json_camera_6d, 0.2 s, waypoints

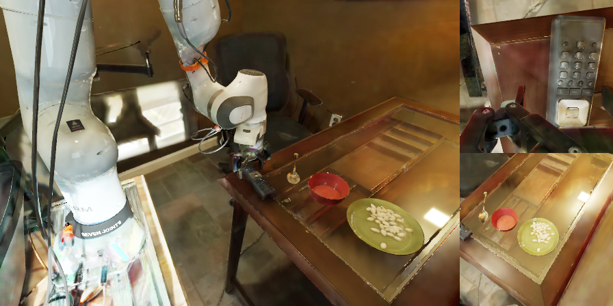R 70 69 839, 4 81 58, 89 -29 34, 76. Camera 577, -3 -81 -59
{"arm": {"position": [0.070, 0.069, 0.839], "rotation": [-0.445, -0.510, 0.736, 0.895, -0.286, 0.343], "gripper": 0.076}}

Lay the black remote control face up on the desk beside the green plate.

{"arm": {"position": [0.074, 0.069, 0.849], "rotation": [-0.439, -0.520, 0.733, 0.898, -0.279, 0.340], "gripper": 0.037}}
